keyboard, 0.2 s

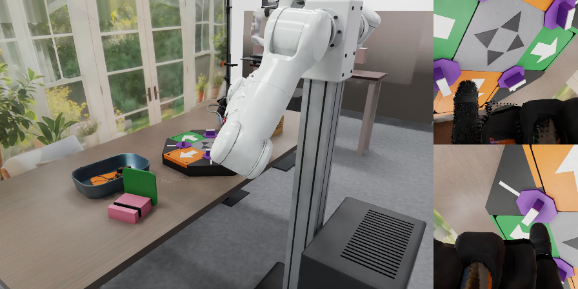R 80 405 1330, 0 100 0, 99 0 -15, 49, tips -21 -124 198, -5 -174 196, 0 -131 118, 8 -123 102, 20 -127 101. L 55 406 1117, 0 100 0, -37 0 93, 47, tips -42 131 192, -24 183 190, -19 132 96, -3 134 89, 8 132 78. Camera 550, 0 38 92, 100 0 0

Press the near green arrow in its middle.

esc
